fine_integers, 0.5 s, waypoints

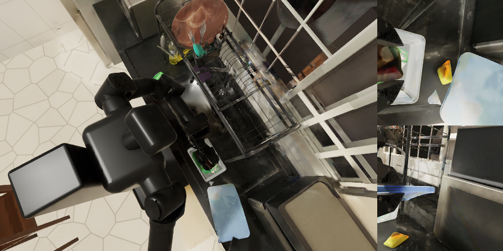R 156 -577 251, 78 59 -22, -5 -29 -96, 11. L 261 -215 137, 10 -61 -78, -99 -17 0, 56. Camera 118 -183 1310, 12 21 -97, 87 -49 0
15617,-57658,25084,-17428,6626,-7927,1062,26084,-21493,13679,20052,-16908,6951,5645

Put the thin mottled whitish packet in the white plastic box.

15626,-57645,25105,-17424,6628,-7928,0,26182,-22245,13640,20041,-16889,6977,1651
